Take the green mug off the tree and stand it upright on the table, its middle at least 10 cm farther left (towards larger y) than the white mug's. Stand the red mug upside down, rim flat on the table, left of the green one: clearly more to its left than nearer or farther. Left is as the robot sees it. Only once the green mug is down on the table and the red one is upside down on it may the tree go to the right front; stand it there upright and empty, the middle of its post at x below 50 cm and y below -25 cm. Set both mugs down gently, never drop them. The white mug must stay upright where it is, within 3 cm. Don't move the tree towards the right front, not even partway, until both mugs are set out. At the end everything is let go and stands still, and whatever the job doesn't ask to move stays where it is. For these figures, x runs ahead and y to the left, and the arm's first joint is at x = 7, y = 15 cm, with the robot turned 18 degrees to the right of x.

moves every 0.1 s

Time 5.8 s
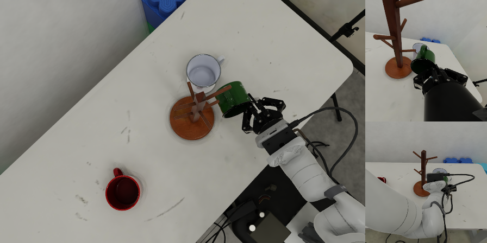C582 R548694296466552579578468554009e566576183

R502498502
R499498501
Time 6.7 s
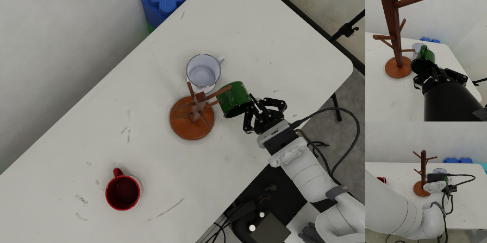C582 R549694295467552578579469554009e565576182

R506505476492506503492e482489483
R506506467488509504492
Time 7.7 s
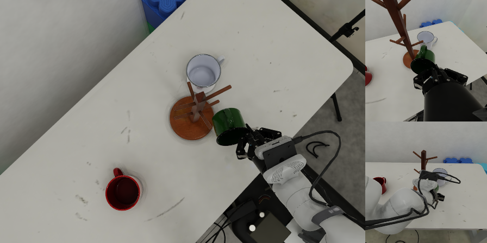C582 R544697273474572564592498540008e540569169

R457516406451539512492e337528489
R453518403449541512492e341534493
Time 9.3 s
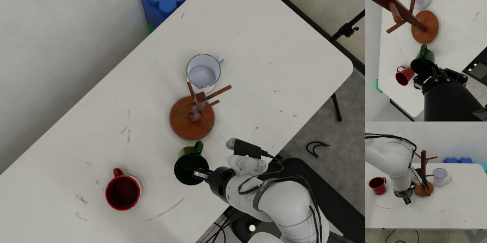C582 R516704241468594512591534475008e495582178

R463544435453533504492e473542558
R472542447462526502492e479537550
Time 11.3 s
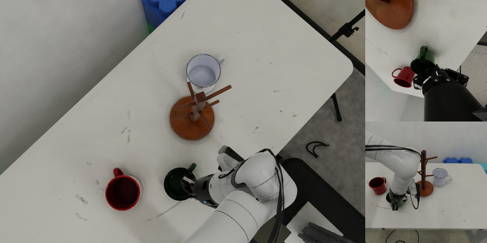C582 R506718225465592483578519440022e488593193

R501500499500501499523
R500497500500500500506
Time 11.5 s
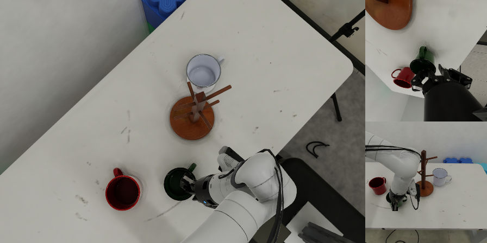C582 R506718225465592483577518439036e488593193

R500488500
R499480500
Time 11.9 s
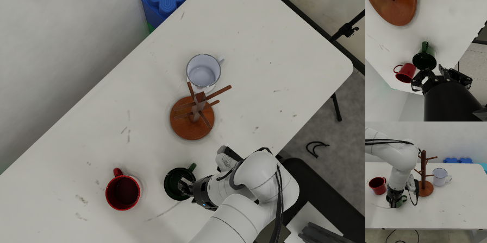C582 R504710224467592481580517443036e487591188

R469464499503483497500
R459467501504479496500
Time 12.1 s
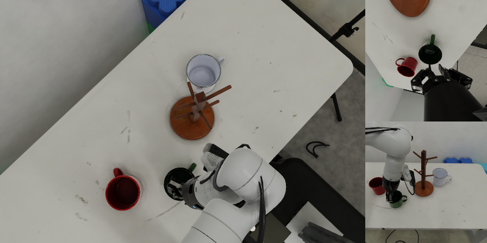C582 R497703223471593479587516453036e482591181

R448476507504474495500
R443483512504471494500
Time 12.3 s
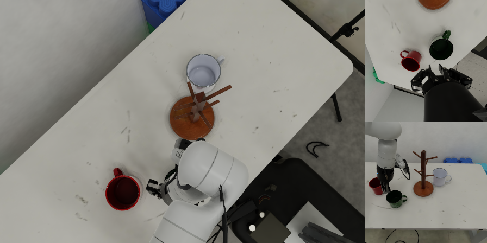C582 R487698225478595477594514470036e476593176

R442490518504470494500
R444493522504470494500e484514500
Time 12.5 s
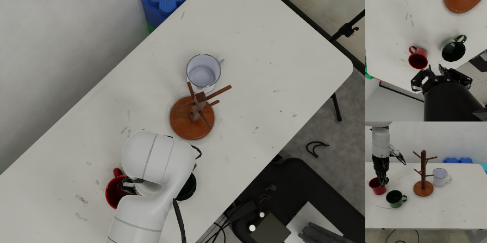C582 R475697228488596476599511491036e471597175

R448495526504471494500e490513509
R449495527504470494500
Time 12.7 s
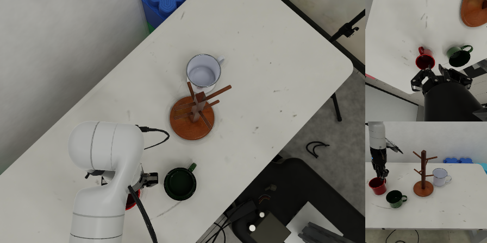C582 R465695233496597477599507511036e469600177

R456496525503474495500
R461497522503476495500
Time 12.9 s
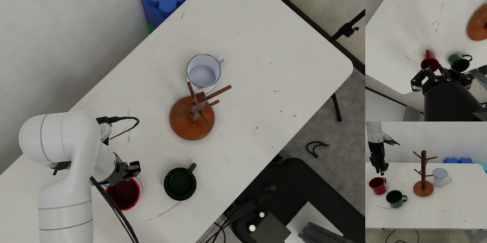C582 R459695237502598478597504524036e468602179

R474498517502483497500
R484499511501490498500e505503514
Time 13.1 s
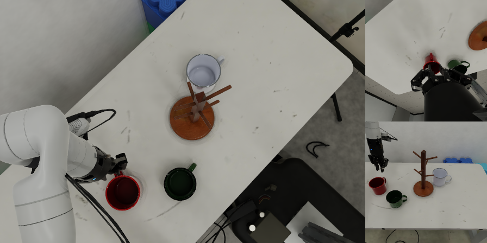C582 R452694240508598481593500538036e467606183

R495499506500496499500e507497509
R496499502
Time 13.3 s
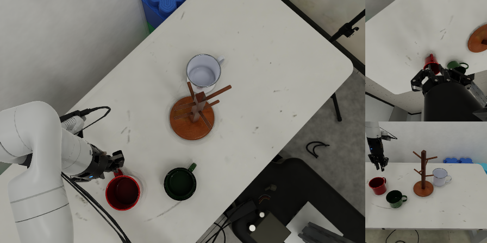C582 R451694241509598481592500540036e468605185

hold
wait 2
R501504500
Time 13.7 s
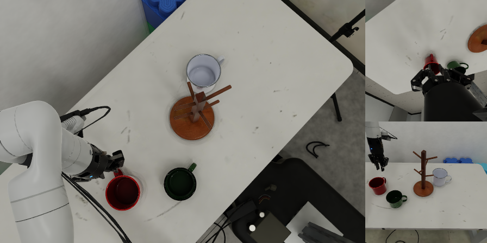C582 R451695241509598481592500540036e468605185

R501509500
R500521500
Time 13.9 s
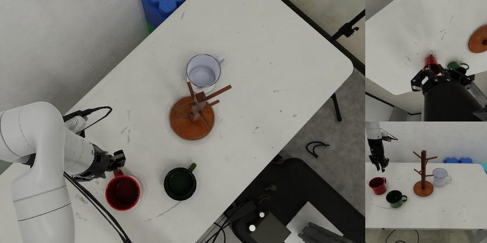C582 R451697242508598481592500540036e467606185

R499530500
R499538499
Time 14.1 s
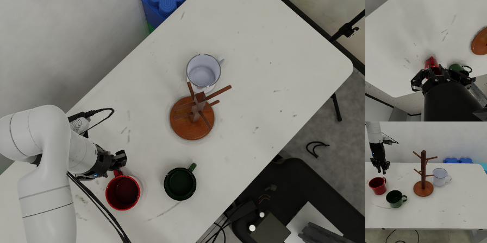C582 R451704242508598481592500540036e465608184

R500542499e492509499
R500540499e493509500
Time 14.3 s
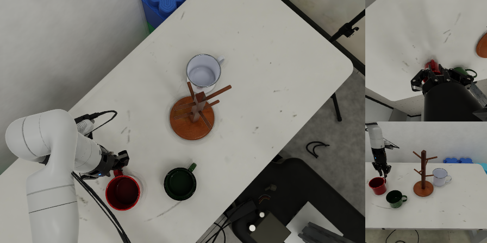C582 R451712242508598481592500540036e464610184

R500536499
R500526499
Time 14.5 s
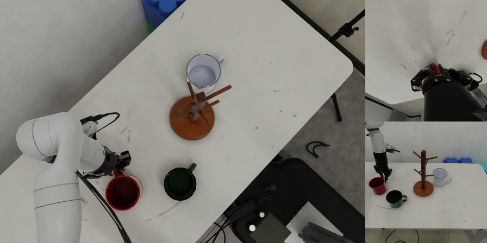C582 R451718242508598481592500540036e463611184

R501520498
R500512499
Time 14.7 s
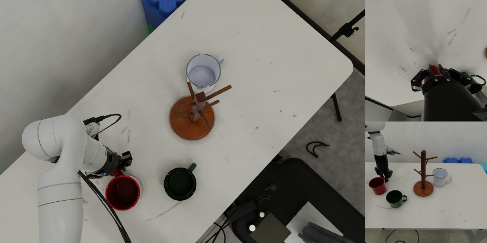C582 R451721242508598481592500540036e462612185

R500508500
R500503500
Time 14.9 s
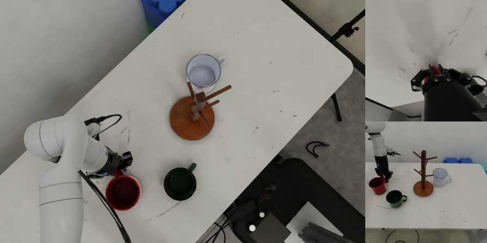C582 R451723242509598481592500540036e461613185

hold
hold
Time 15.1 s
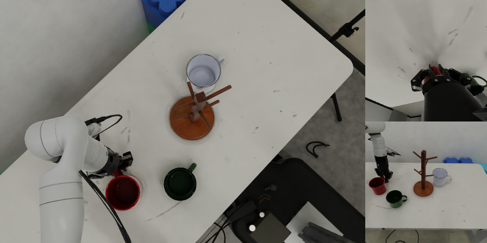C582 R451723242509598481592500540036e461613185

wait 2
R499500500500500500495
R499500500500500500495
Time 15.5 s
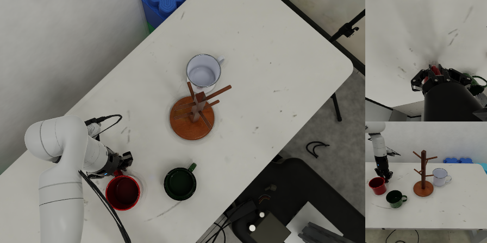C582 R451723242509598481592500540034e461613185

R500500500500500500495
R500500500500500500495
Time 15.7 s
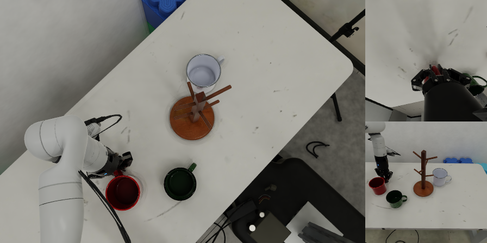C582 R451723242509598481592500540032e461613185

R500500500500500500495
R500500500500500500495
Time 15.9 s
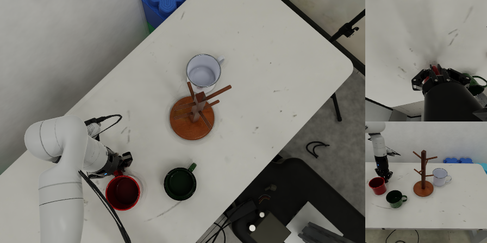C582 R451723242509598481592500540028e461613185

R500500500500500500495
R500500500500500500495
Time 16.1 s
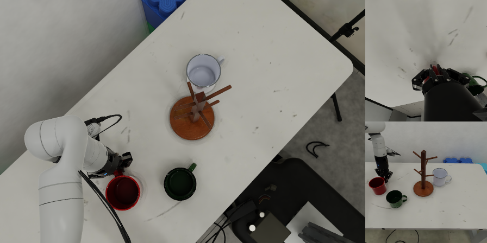C582 R451723242509598481592500540024e461613185

R500500500500500500495
R500500500500500500495
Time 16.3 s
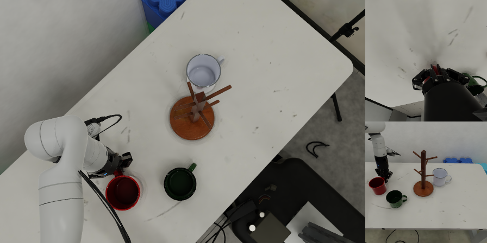C582 R451723242509598481592500540021e461613185

R500500500500500500495
R500500500500500500495
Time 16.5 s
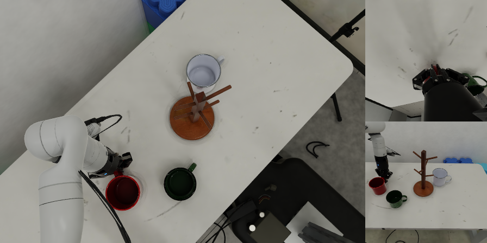C582 R451723242509598481592500540018e461613185

R500500500500500500495
R500500500500500500495
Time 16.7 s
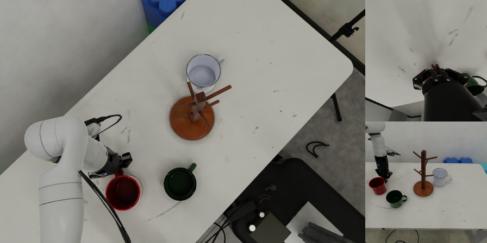C582 R451723242508598481592500540015e461613185

R500500500500500500495
R500500500500500500495
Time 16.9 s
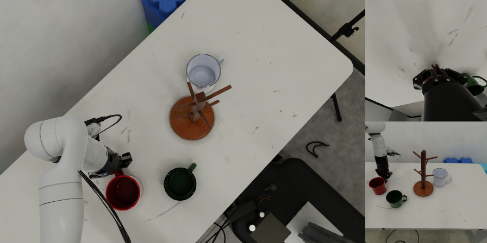C582 R451723242508598481592500540014e461613185

R500500500500500500495
R500500500500500500495
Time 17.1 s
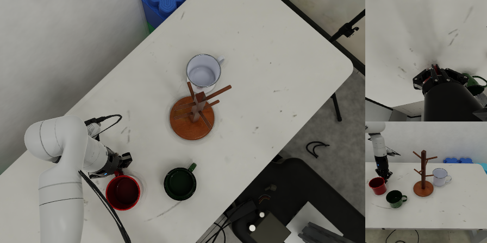C582 R451723242508598481592500540014e461613185

R501496498500500500507
R502492496
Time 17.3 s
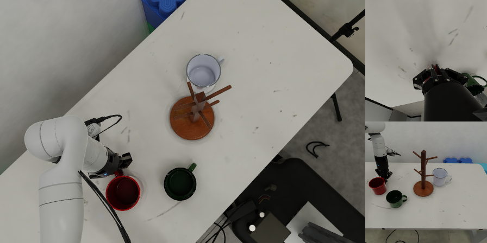C582 R451723241509598481592500540014e461613184

R504483491
R506477487
